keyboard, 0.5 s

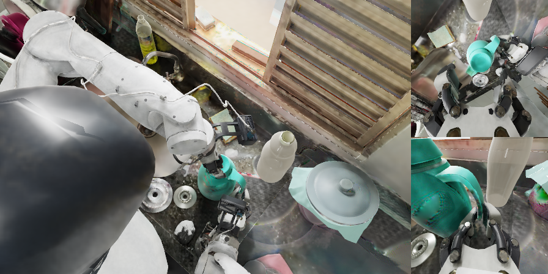R 107 942 237, 33 13 93, 94 0 -33, 12. L 32 802 288, 31 95 7, 20 0 -98, 90. Camera 1179, 0 92 40, 100 0 0

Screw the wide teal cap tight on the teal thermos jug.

R> x12 L> d4 f35 s3 q1
